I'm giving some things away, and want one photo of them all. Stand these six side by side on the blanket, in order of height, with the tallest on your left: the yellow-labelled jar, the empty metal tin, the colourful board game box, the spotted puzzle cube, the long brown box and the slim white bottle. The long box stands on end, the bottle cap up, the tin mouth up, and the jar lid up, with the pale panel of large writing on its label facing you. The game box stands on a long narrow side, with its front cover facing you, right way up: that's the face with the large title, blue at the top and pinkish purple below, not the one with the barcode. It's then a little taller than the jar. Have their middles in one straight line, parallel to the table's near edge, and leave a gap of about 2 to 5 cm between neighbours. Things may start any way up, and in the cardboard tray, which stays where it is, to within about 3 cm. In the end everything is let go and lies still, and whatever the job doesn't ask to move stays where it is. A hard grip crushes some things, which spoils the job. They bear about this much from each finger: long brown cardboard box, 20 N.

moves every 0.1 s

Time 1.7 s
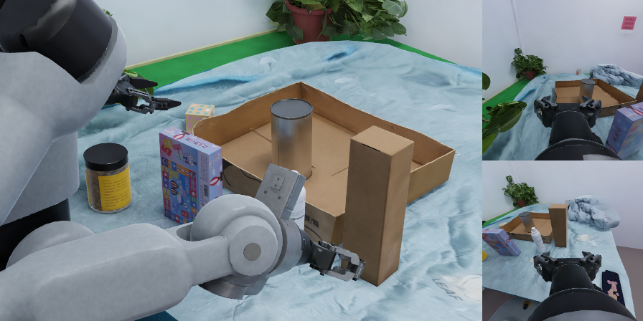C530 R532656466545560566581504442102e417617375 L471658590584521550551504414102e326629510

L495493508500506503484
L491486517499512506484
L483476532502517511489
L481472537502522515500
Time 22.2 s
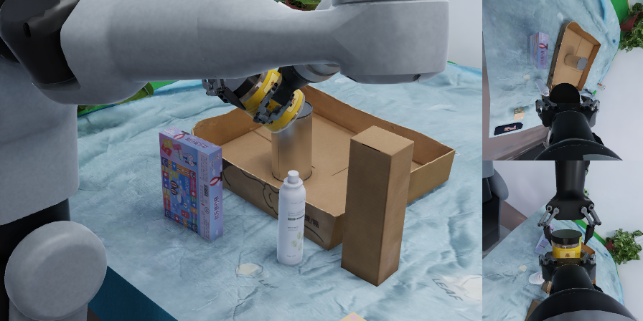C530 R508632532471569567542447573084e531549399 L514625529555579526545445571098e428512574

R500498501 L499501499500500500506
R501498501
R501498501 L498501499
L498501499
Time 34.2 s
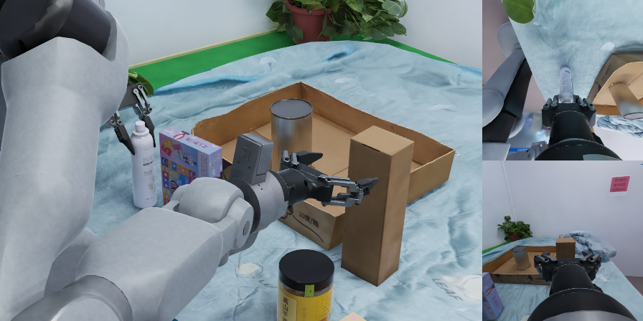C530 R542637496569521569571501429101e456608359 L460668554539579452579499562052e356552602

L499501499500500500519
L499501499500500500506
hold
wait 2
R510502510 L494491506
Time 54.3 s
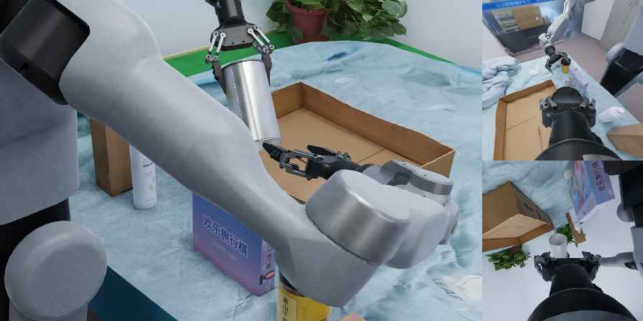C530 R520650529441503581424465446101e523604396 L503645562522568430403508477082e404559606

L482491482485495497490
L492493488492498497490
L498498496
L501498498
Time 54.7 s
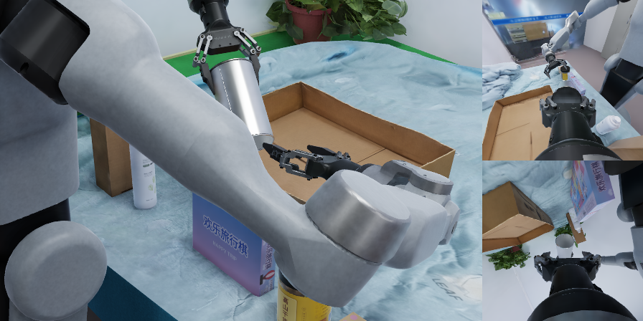C530 R520650529441503581424465446101e523604396 L500644558526560424404508473082e397562608

L501499499e502496499
Le503496499
hold
hold
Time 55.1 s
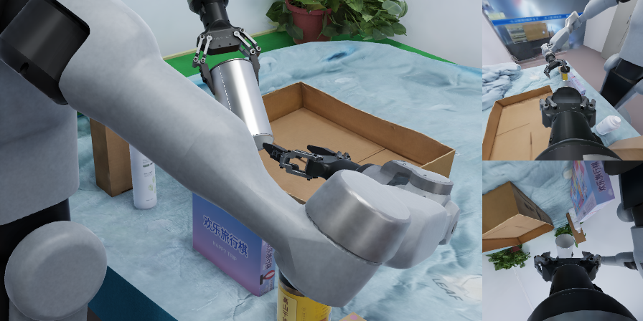C530 R520650529441503581424465446101e523604396 L500644558526560424404508473082e397561608

hold
R490504512
R480507524
R468505535
R465504540
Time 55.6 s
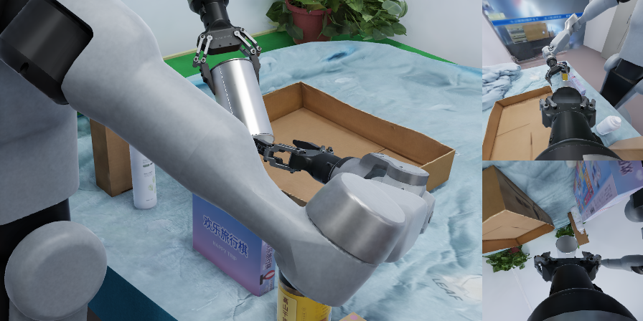C530 R512653539442504581423466446101e523608401 L500644558526560424404508473082e397561608

R469501535 Le504492499
R476500527 Le504491499
R484501518
R488501513
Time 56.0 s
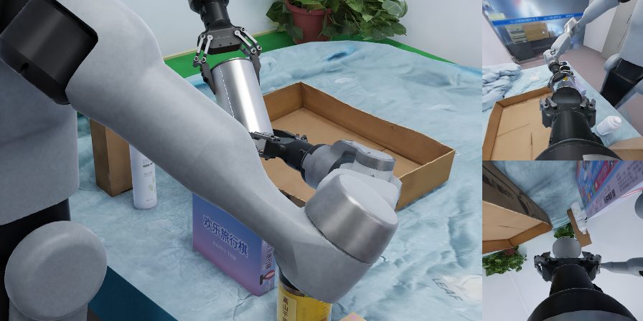C530 R504653550441503581423466446101e523612407 L500643558526560424404508473082e398559607

R493501507500500500460
R497500502500500500460
R499500500500500500460
R499500500500500500460
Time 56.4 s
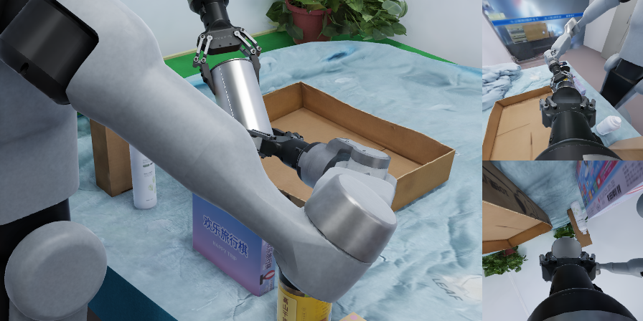C530 R503653551441503581423466446081e523613408 L500644558526560424404508473082e398559607

R499500500500500500460 L500499500500500500521
R499500500500500500460 L500499500500500500521
L500500500500500500518
L500501500500500500507e503495499
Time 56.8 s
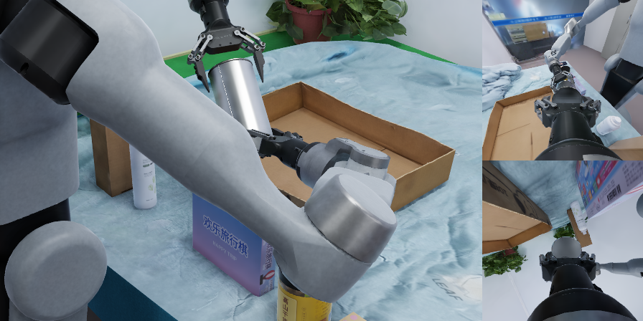C530 R503653551441503581424466446081e523613408 L500643558526559424404508473101e398559607

L500500500e503495499
hold
hold
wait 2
L496492510
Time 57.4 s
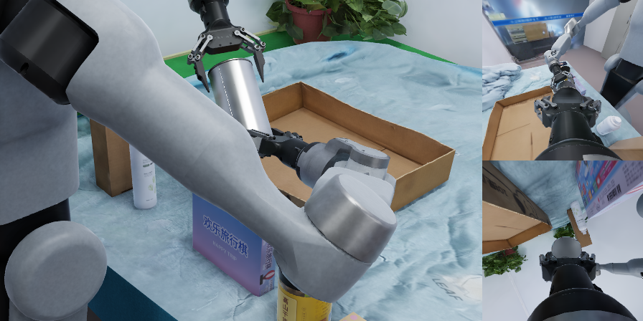C530 R503653551441503581424466446081e523612408 L500643558526560424404508474101e398557607

L493483520
R495499500494501504490 L491473533
R490498500487503508490 L489467540
R481493499479503512490 L491471537
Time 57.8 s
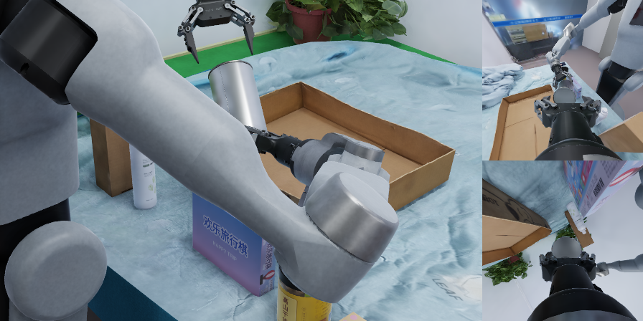C530 R500655551444511582425451455081e523611406 L495633571525560424404508474101e394554607

R475490498474503515490 L493479531502499499500
R473490498473504516490 L491492526506499500500e491483498
R475494497472506516490 L490501526510498500500e488480497
R479497496475507514490 L487507525511497500500
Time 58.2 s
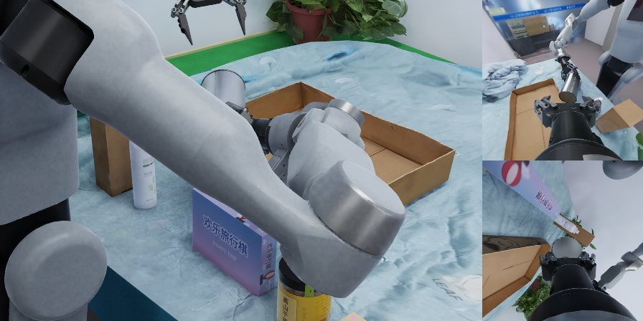C530 R490654548446531578439421489081e525607403 L492630583527567431404511473101e390549607

R483500495477507512490 L486506522510498500500
R487503495478507511490 L491503511506499500500
R489503496479507510490e511486509 L498500502
R489503497479507510490e514483513 Le503493498
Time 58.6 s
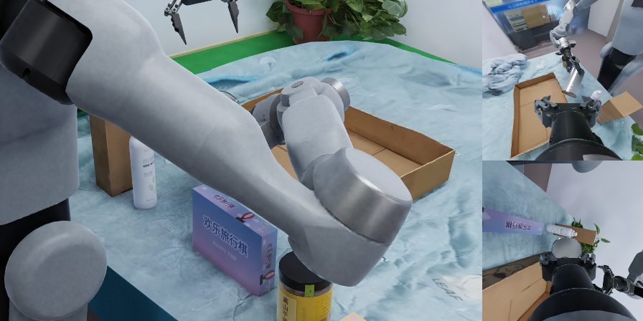C530 R485656545448547571455414525081e527604406 L489631588528572437405513472101e386547606

R490506496479507509490 Le504491498
R489505497478506510490
R487504497476506510490
R489503498474506509490
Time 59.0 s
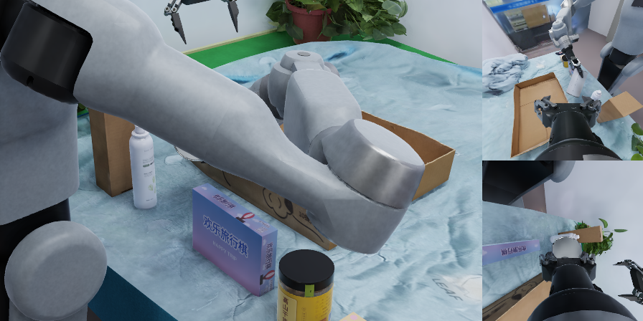C530 R479658542446562556473423558081e532600414 L489631588529572437405513472101e386545606

R489503497473505510490
R489504498471506511490
R489506499469507510490 Le504492498
R487508500468508509490 Le505491498
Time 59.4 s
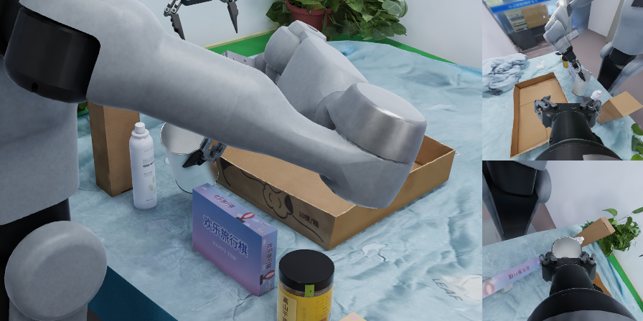C530 R472659539439573531491455589081e536598431 L489631588528572437405513472101e387544606

R486509500468509509490
R486512500470510508490
R487515501472511506490
R491520501481507504490
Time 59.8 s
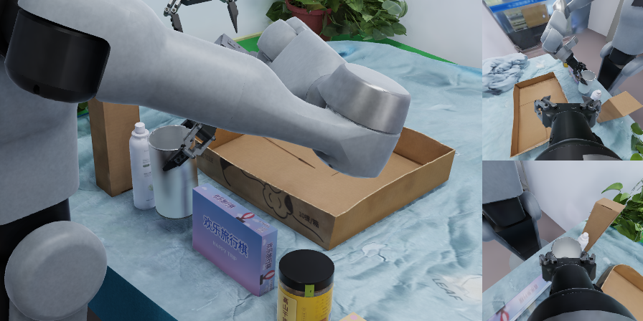C530 R465663538433574509507494600081e535599446 L489631588528572437405513472101e387543605

R496523502491503502490
R500521500496502501490 Le505492498
R500516500e501497505 Le505491497
R500512502e502493505
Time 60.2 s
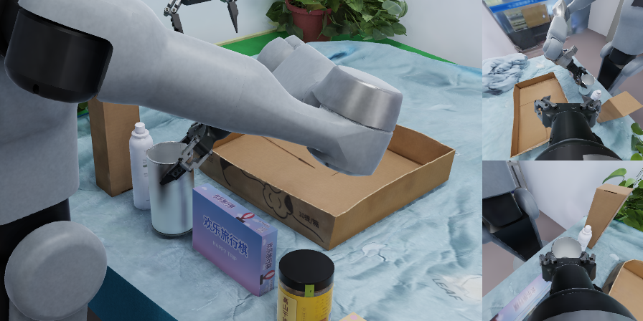C530 R464670538432573506509500600081e534600449 L489631588528572437405513472101e388541605

R501509501
R501504501500500500521
R501501501500500500521
R501501501500501500519
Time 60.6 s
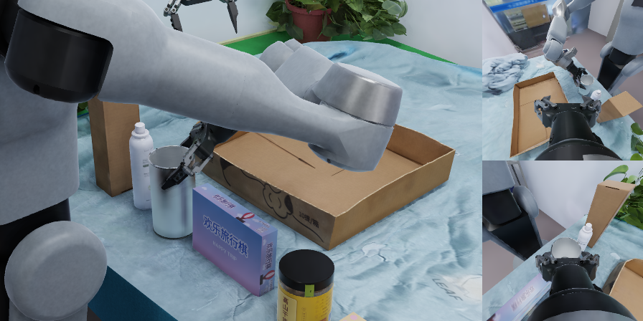C530 R465671538432573506509500600098e534599450 L489631588528572437405513472101e388541605

R500501501500501500507e502495502
Re502495502
hold
hold
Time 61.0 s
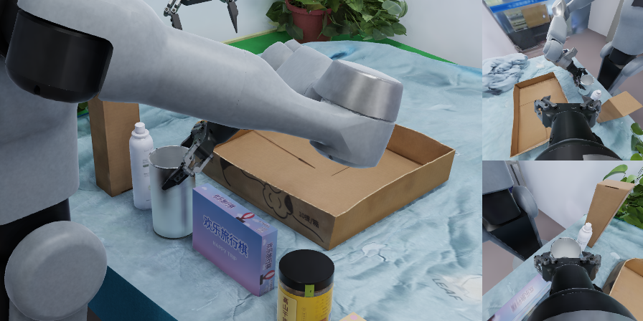C530 R465672538432573506509500600101e535598450 L489631588528572437405513472101e388541605

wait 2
R509490499
R519481499
R532469499
R539463499
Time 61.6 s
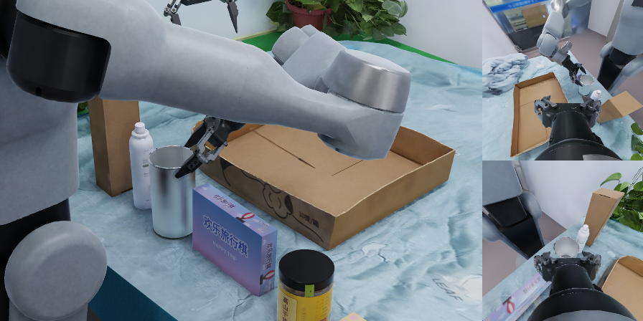C530 R473663537432573505508501600101e537593448 L489631588528572437405513472101e388540605

R540463500e510469494
R537465500e509468496
R531474498
R524480499
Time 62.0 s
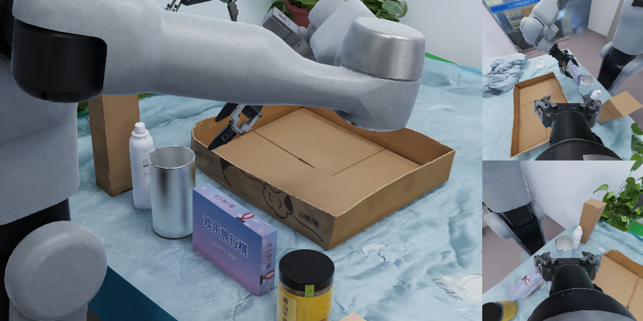C530 R486650536432573506509500600101e540583446 L489631588528572437405513472101e388540605

R512490500
R505496502e501490502
Re501492502
hold
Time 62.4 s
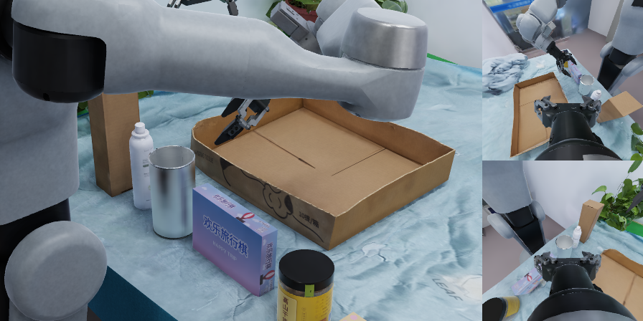C530 R488648536432573506509500600101e540581446 L489631588528572437405513472101e388540605

hold
hold
hold
hold
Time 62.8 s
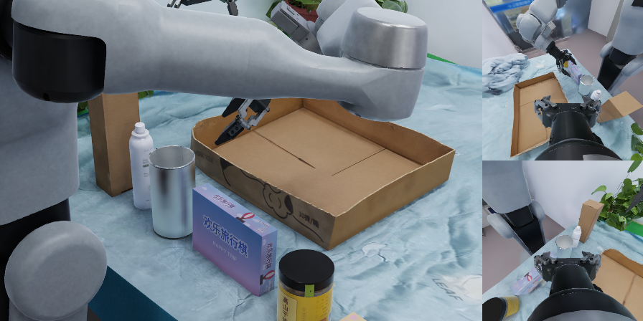C530 R488648536432573506510500600101e540580446 L489631588528572437405513472101e388540605

hold
hold
hold
hold
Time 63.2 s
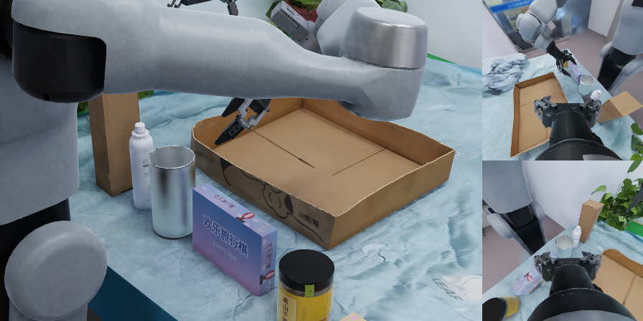C530 R488648536432573506510500600101e540580446 L489631588528572437405513472101e388540605

hold
hold
hold
hold
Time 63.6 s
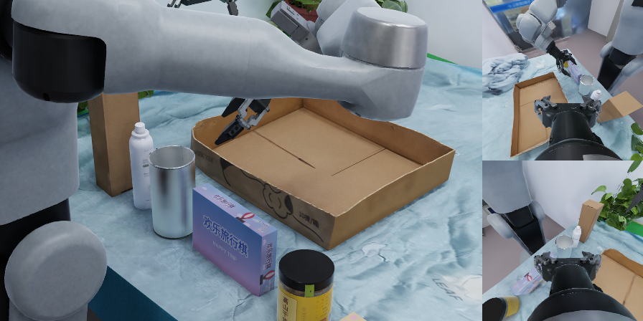C530 R488648536432573506510500600101e540580446 L489631588528572437405513472101e388540605

done
